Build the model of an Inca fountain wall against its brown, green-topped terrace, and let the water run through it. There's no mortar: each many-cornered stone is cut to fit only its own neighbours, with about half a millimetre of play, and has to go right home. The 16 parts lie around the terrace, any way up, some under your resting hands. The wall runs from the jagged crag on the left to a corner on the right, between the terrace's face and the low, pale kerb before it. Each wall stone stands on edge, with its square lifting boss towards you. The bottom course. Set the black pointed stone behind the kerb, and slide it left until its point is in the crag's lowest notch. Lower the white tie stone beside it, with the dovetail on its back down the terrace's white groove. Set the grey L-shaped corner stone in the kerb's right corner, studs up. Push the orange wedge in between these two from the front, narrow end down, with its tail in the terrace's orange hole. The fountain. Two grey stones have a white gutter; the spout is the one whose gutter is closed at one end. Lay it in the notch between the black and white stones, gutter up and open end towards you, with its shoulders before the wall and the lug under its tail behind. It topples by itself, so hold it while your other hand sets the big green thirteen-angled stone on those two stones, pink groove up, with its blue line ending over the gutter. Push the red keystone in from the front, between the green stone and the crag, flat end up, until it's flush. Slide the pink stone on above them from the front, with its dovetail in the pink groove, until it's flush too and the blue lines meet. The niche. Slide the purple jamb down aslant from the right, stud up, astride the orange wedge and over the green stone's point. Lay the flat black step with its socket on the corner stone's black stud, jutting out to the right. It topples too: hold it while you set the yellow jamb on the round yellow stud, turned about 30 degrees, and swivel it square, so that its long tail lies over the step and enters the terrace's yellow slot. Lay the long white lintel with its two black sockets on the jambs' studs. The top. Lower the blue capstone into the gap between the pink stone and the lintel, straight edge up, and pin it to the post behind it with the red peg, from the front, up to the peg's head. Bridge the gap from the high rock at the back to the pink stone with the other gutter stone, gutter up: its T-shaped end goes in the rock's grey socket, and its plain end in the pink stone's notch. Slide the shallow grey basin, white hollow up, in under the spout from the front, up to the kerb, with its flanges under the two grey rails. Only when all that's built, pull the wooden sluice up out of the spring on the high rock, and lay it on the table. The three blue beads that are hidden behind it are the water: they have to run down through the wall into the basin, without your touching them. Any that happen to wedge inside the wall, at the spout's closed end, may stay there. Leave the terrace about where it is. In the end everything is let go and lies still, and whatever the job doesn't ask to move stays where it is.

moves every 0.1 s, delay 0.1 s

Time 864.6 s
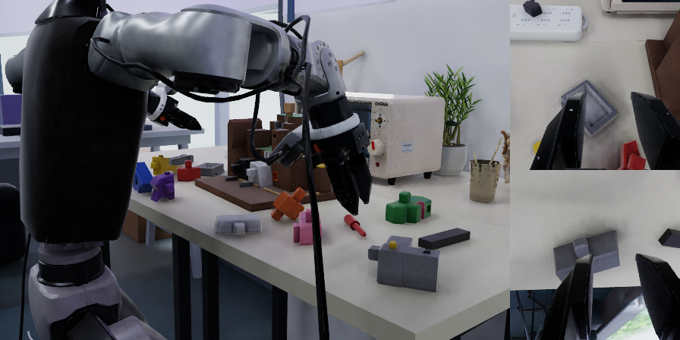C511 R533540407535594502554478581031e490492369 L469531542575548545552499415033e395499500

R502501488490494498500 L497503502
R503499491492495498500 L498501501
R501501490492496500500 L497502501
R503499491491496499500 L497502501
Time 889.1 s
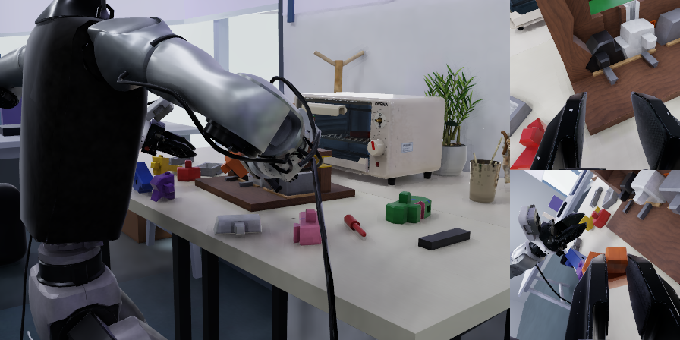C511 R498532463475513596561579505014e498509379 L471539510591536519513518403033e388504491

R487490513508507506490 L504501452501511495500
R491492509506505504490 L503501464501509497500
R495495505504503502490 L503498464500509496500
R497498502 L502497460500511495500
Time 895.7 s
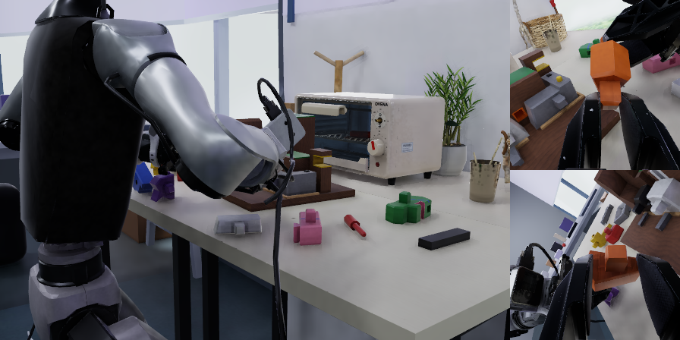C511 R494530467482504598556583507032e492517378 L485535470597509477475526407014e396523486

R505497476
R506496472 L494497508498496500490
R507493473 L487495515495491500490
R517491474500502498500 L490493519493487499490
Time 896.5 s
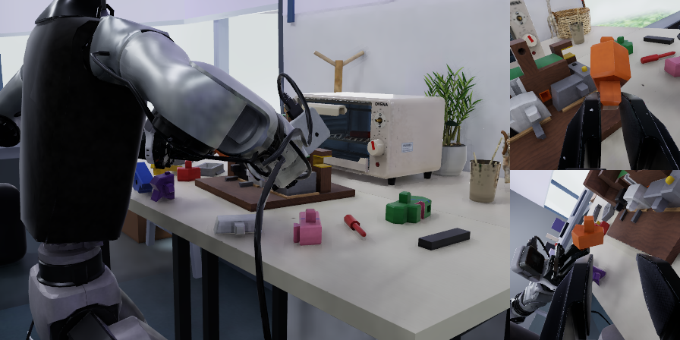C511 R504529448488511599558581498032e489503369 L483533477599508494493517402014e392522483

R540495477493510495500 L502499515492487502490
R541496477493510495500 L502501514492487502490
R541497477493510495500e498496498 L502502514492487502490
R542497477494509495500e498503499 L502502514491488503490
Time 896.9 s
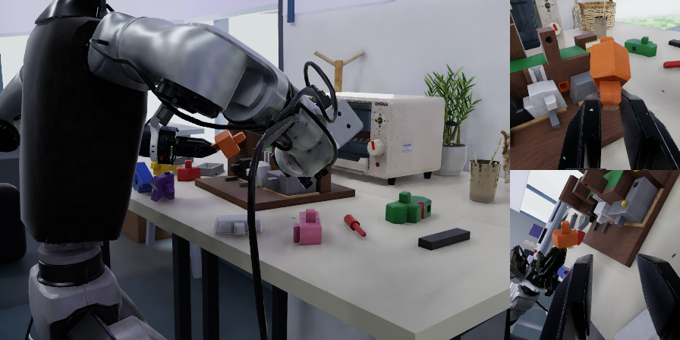C511 R517529440498520598561578485032e489497368 L484534482599510510509508401014e393524481

R529498483496506496500 L501501508494493502490
R529499482494506496500 L501502508494493503490
R532498481494507496500 L501504509493491503490
R539499477492509495500e505503504 L502505511492489504490
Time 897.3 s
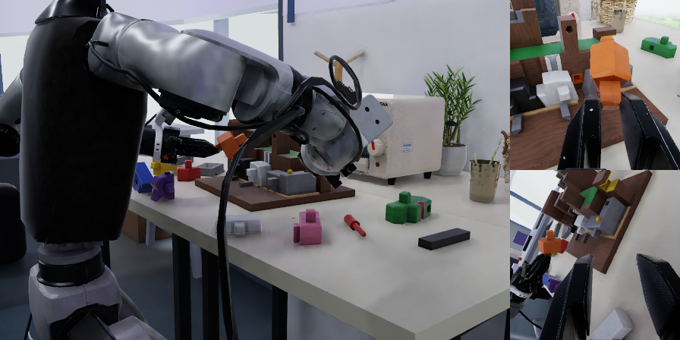C511 R525529435505525597562575478032e489498368 L484534485597514517517502402014e394525479

R528500483494506496500e502508502 L501503507494492503490
R527502481493507497500 L500504506495493504490
R532501479492508496500 L500506506493492505490e507505502
R539501475491510495500 L501508507492490506490e510507502
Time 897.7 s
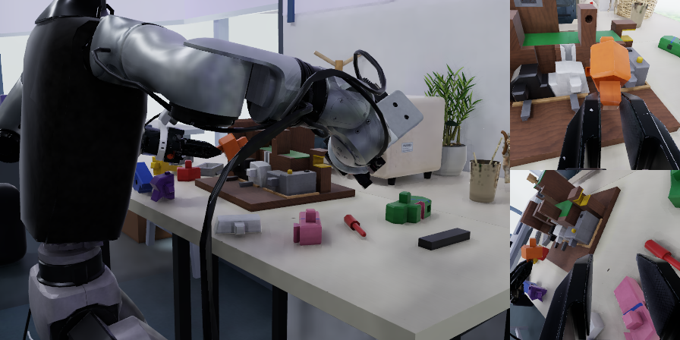C511 R535529430513531594563570468032e491499369 L485536488594520527528496404014e396528478

R540506473491510496500 L501510504491490508490
R538511472491509497500 L500513502491491510490
R534512474492508498500 L500512500492492510490
R520512481494506500500 L500515498492492513490
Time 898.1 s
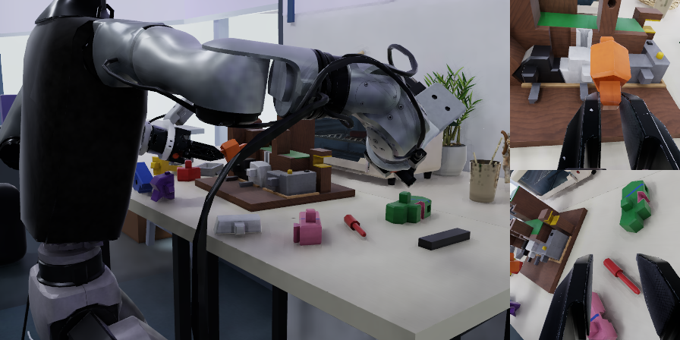C511 R548529422524537590564563456032e495499372 L485539491588530536541490409014e401531477

R508509487496504501500 L500516495491492515490
R502503494 L501517488493495519490
R502499497 L500516485496498521490
R503498497 L500511487498501516490e530508500
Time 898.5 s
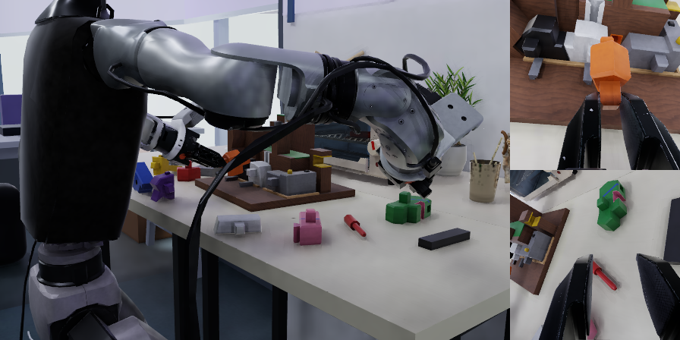C511 R551532419527541587562562452032e497500374 L486543489578547542552490415014e411537475

R503498498 L502510492500502511490e519502506
R502498498 L504510497501502508490
R501498499 L508508496500503506490
R501498499 L508507497500503505490
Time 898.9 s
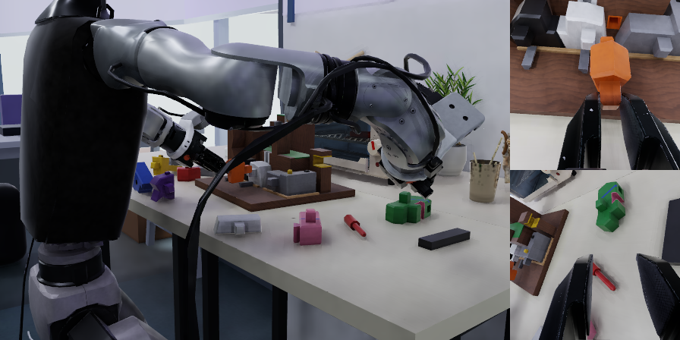C511 R551532419527542587561562451032e497500374 L488545488571557542552497415014e419539476

R501498500 L507506498500503505490
R501498500 L507505499501502504490
R501498500 L507504499500502503490
L504503498
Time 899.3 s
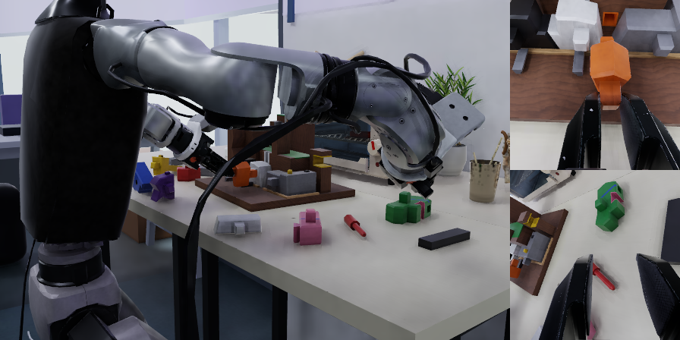C511 R551532418528542587561562451032e497500374 L490546488569559541551500414014e423539476

L502502497
L502501497
L502501497
L501500497
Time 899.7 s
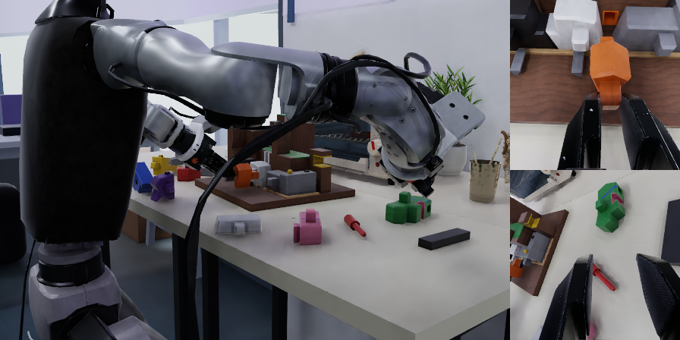C511 R551532419528541587562562451032e497500374 L490547488569560541551501414014e424539476

L501499497
L501499498
hold
hold
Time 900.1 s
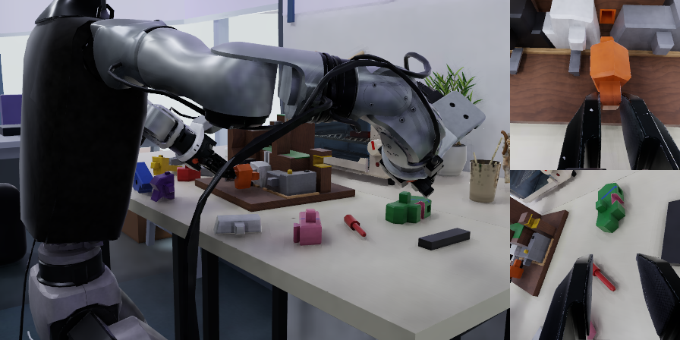C511 R551532419528541587562562451032e497500374 L490547488569560540550500414014e424539476

hold
L503501501
L506501502501501500490
L505502503
L505502505
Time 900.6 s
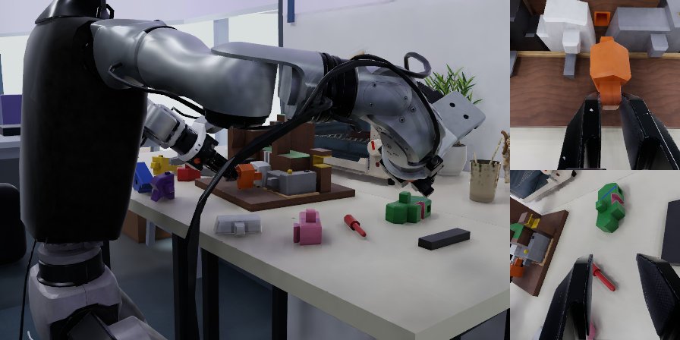C511 R551532419528541587562562451032e497500374 L492547487570560539549500413014e425539477

L505502506
L504501506
L504502506
L505502507
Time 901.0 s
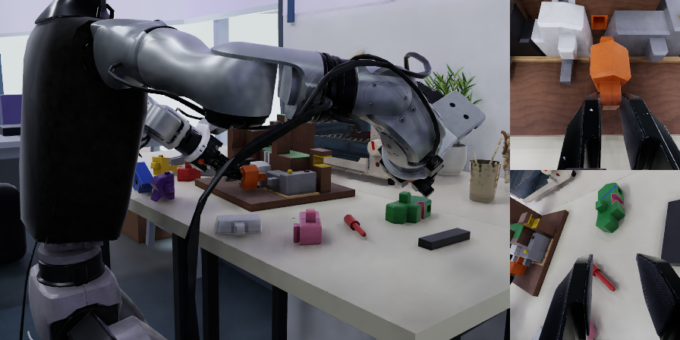C511 R551532418528541587562562451032e497500374 L493548488570560538548500412014e426538478

L505501506
L505501505501500500490
L506502506
L505501505
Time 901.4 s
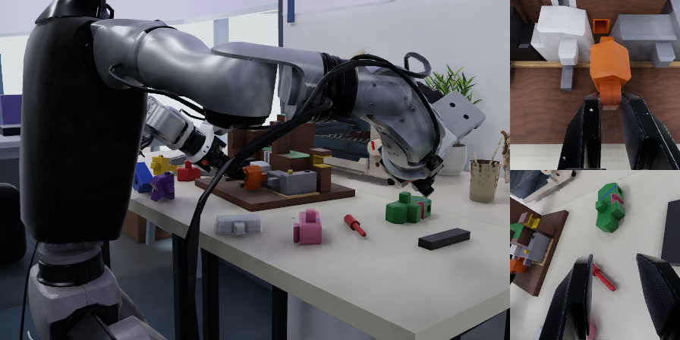C511 R551532418528541587562562451032e497500374 L495548489570560539548501412014e427538479

L504501505
L503500505
L504500505
L505500505
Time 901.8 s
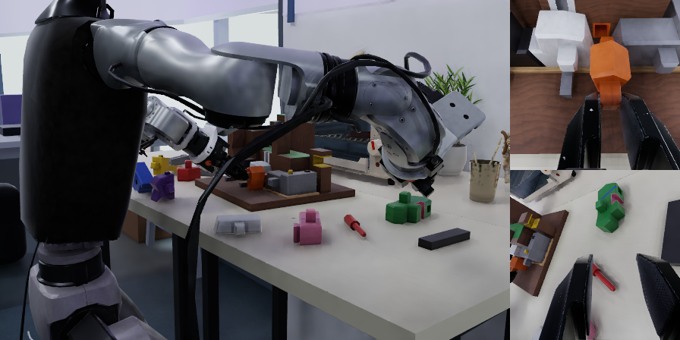C511 R551532418528541587562562451032e497500374 L496548490570560539548501412014e428538480

L505500505
L505500505
L505500505
L506500505
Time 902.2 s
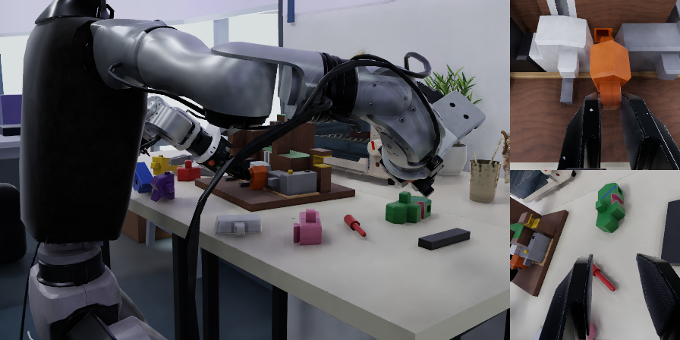C511 R551532418528541587562562451032e497500374 L497548491569560540548502413014e429537480

L506500504
L505500503
L506500504
L507500505
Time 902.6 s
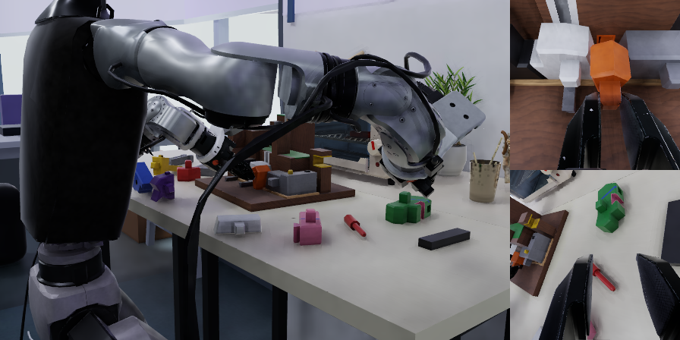C511 R551532418528541587562562451032e497500374 L499548492569560540549502413014e430537481

L506500505
L506500504
L507500504
L507500504
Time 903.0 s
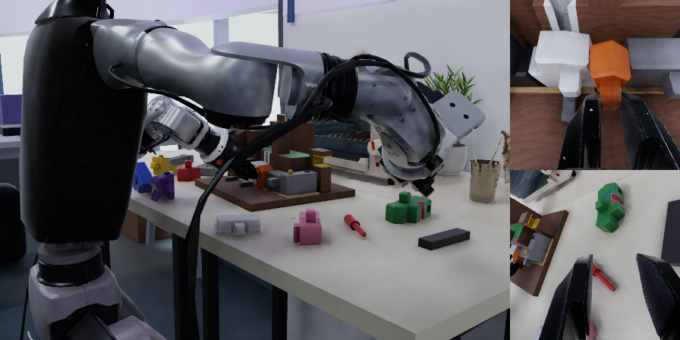C511 R551532418528541587562562451032e497500374 L501548494569560540549502413014e432537482

L505500504
L504500503
L504499503
L504499503500499499490
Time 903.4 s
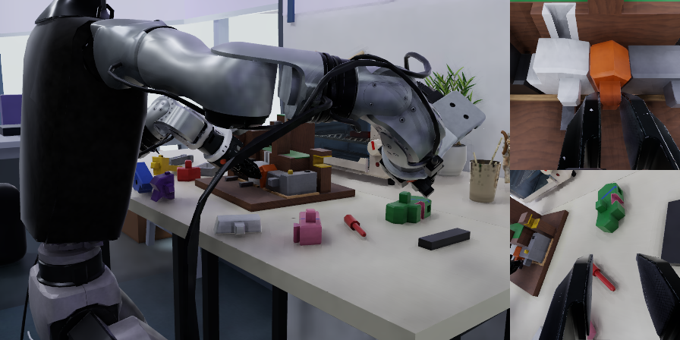C511 R551532418528541587562562451032e497500374 L502548494569560540549502413014e433536482

L503499503
L502499503
L501499502
L501499502
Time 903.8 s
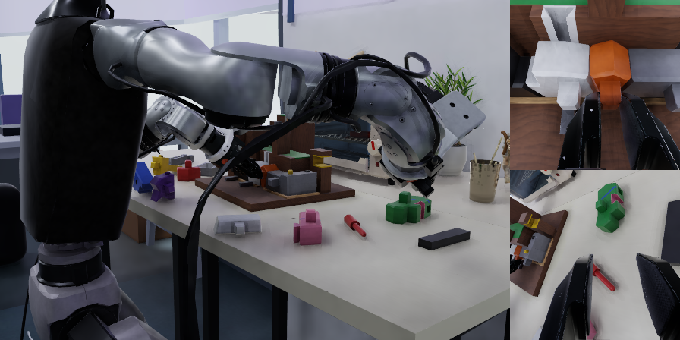C511 R551532418528541587562562451032e497500374 L503548495569560540549501413014e433536483

L501499502
L501499502
L501499502
L501499502
L501500501
L500501500500500501490
L500501500500500501514
L500501500500500500513
L500500501500500500510
hold
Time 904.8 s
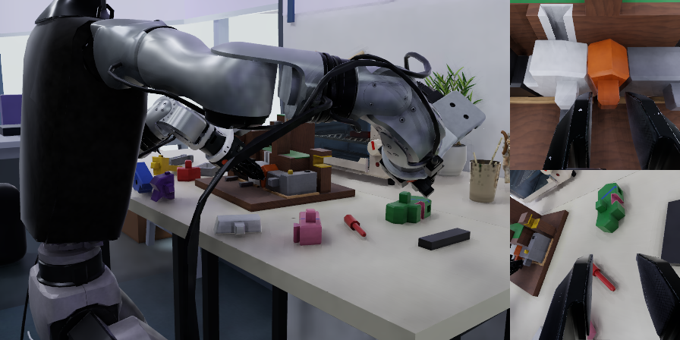C511 R551532418528541587562562451032e497500374 L503549494569560539548502413025e433536482

hold
L499499502
L499499502
hold
L497497499
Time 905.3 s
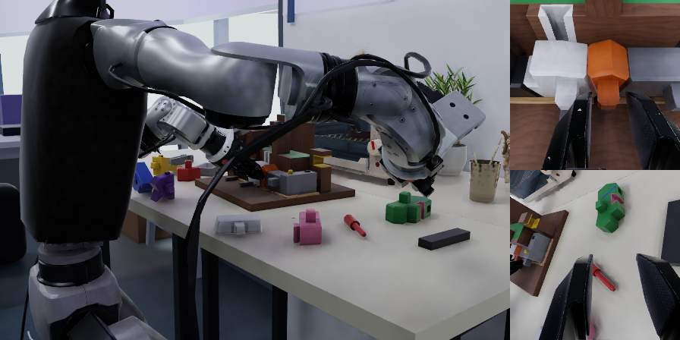C511 R551532418528541587562562451032e497500374 L503549494569560540549501413025e433536482

L495495497
L484487490
L475480484
L479478486496503493500
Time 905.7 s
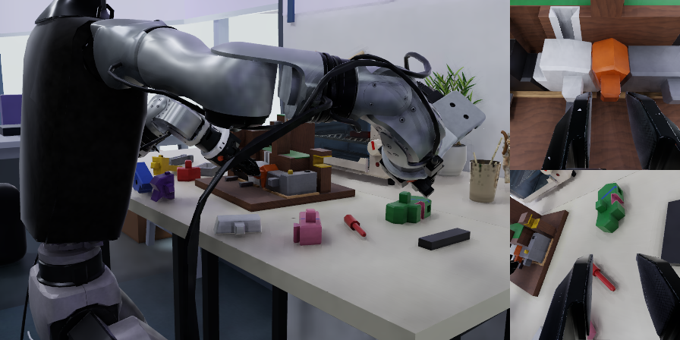C511 R551532418528541587562562451032e497500374 L500546493569560541550502413025e432537481

L487480492492505486500
L493483499490505482521
L497481499487505480521
L497480502488505480513
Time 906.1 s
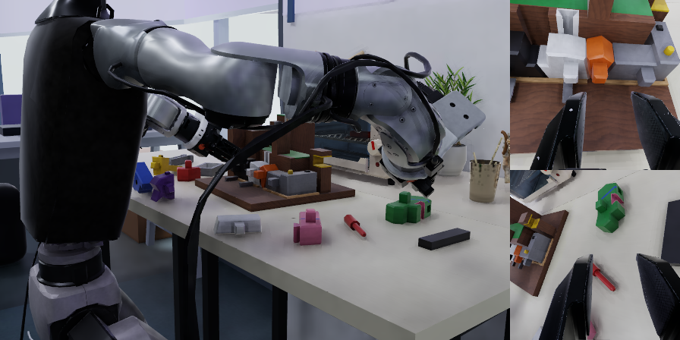C511 R551532418528541587562562451032e497500374 L494540490579553531544486411039e425538479

L497480503487505480500e466494505
L496480506488505480500e467492504
L496480508487506480500
L494480510487506480500
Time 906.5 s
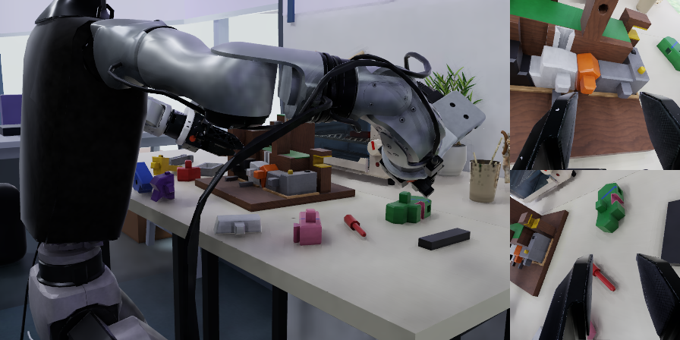C511 R551532418528541587562562451032e497500374 L493535490591538517532463413046e414536480

L493482512487505481500
L491482513486505482500
L490482515485506483500
L486483516484506483500
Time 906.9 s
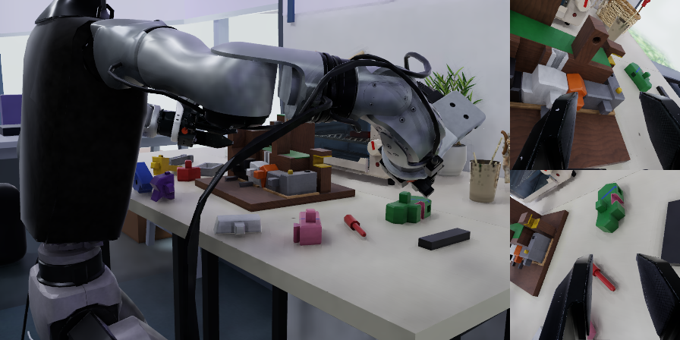C511 R551532418528541587562562451032e497500374 L491529494598520506516444418046e406534479

L484484518483505483500
L478486521482503484500
L474486524482502485500
L468490526482498488500
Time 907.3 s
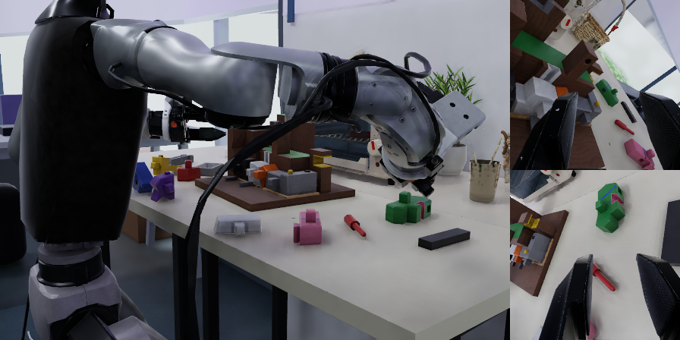C511 R551532418528541587562562451032e497500374 L484523500600499497497426433046e402532478

L465492527483495491500
L468495523486495494500
L467498521488493498500
L464502520489489502500
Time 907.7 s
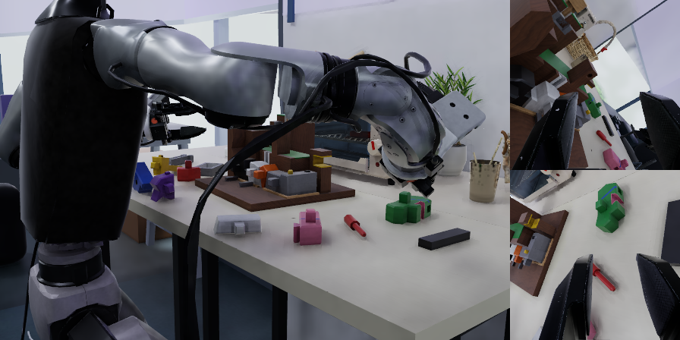C511 R551532418528541587562562451032e497500374 L475522507600492502494416445046e396529476

L466503518491489503500
L465505517493487506500
L463507516494485509500
L472506512496488508500
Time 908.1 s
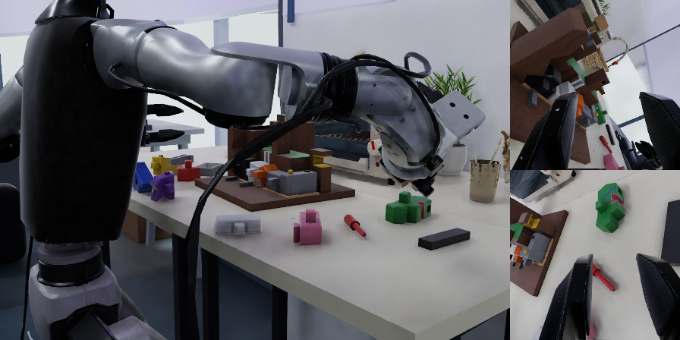C511 R551532418528541587562562451032e497500374 L463525512599499517506411454046e391525472

L475505510498488509500
L472508511499487512500
L467512512499484516500e491490480
L468511512500484517500e493491482
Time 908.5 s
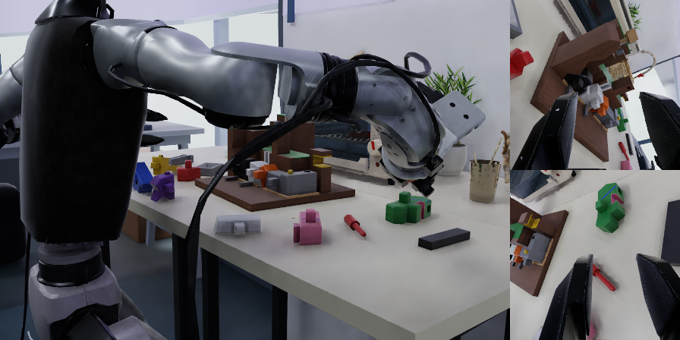C511 R551532418528541587562562451032e497500374 L454528516594512531525412460046e386521466

L470512509500485518500
L471513508501486520500
L474512508502487520500
L475512508502487521500
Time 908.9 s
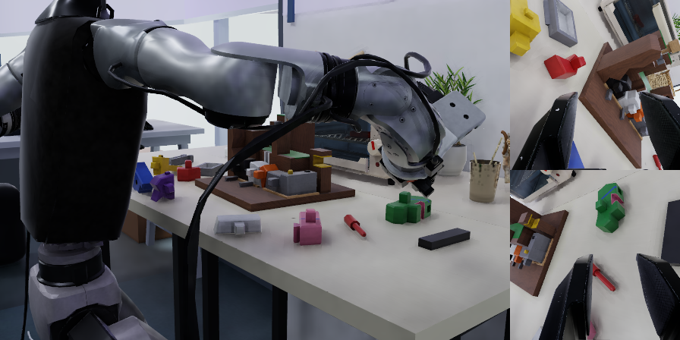C511 R551532418528541587562562451032e497500374 L445533518583531546549420466046e384518460

L475513508502488522500
L475514508503488522500
L477514508503489523500
L478513507503490524500
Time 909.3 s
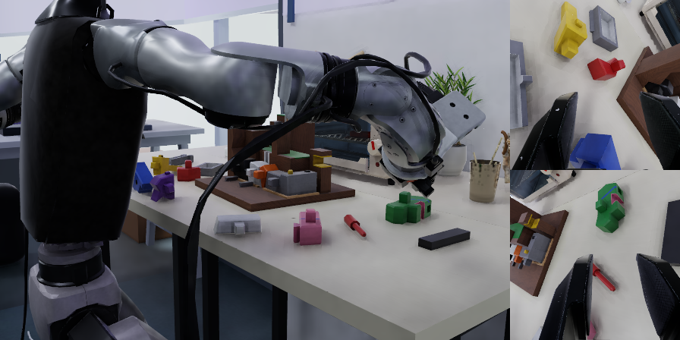C511 R551532418528541587562562451032e497500374 L439537520567548557570435472046e383516458

L480513506503491524500
L480513505503491524500
L482513506503492524500
L485512505502493524500
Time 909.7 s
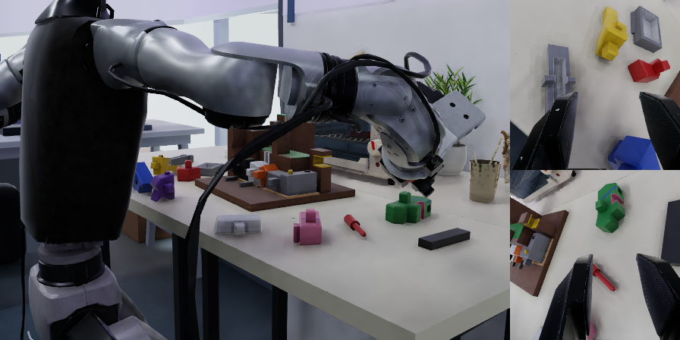C511 R551532418528541587562562451032e497500374 L434542522547561564587456477046e383516460

L488509504502495517500
L489508503501495516500
L488508504501495516500
L490507504502496517500
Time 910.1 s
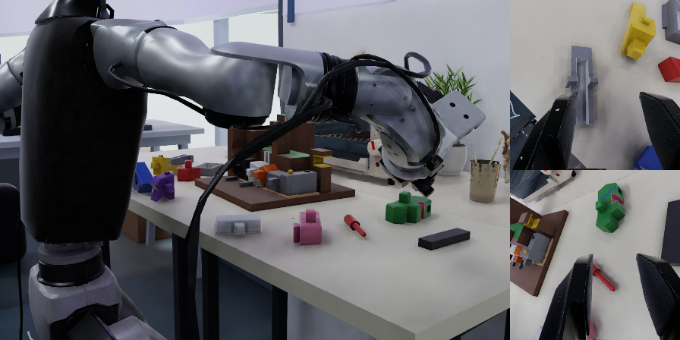C511 R551532418528541587562562451032e497500374 L431544524531567568595475481046e384518464

L489508504502496518500
L490509504502496520500
L491508503501496518500
L491506502500497512500
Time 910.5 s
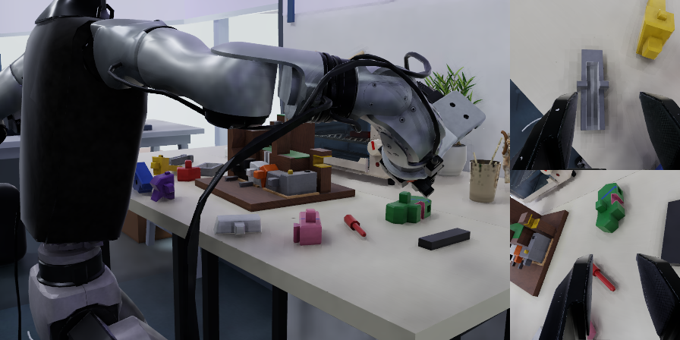C511 R551532418528541587562562451032e497500374 L431546525517569570598493484046e386520470

L491504501500498507500e497495504
L492502501500498504500
L493501501
L494501502
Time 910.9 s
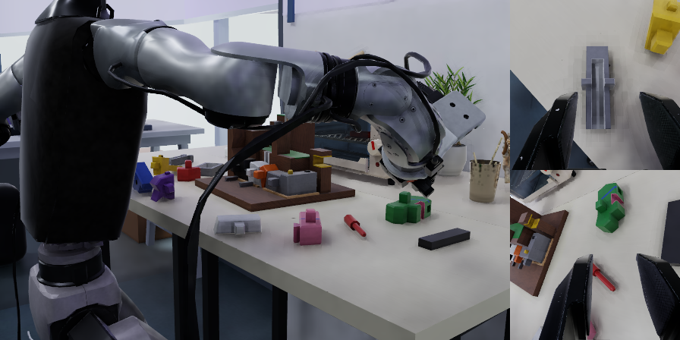C511 R551532418528541587562562451032e497500374 L430547525511570570599499485046e386520472

L494501502
L495501502
L496500501
hold
